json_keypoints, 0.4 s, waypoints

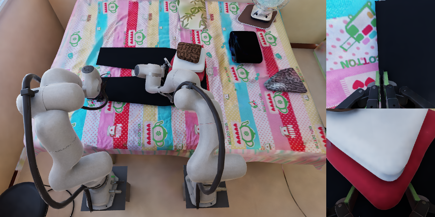R 755 -150 26, 37 -71 -60, -89 -46 0, 90. L 546 345 22, 2 0 -100, 99 -13 2, 10. Camera -145 -40 1197, 46 -3 -89, -3 -100 2
{"right": {"points": [711.3, -64.6, 98.0, 804.4, -125.2, 26.5, 706.0, -175.5, 26.5]}, "left": {"points": [543.4, 344.3, 141.9, 560.5, 342.9, 22.2, 531.2, 346.7, 21.6]}}

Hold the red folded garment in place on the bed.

{"right": {"points": [711.2, -63.9, 99.4, 804.3, -124.8, 28.4, 706.3, -175.1, 28.4]}, "left": {"points": [512.3, 378.0, 147.0, 523.3, 376.7, 27.1, 503.1, 379.5, 26.9]}}
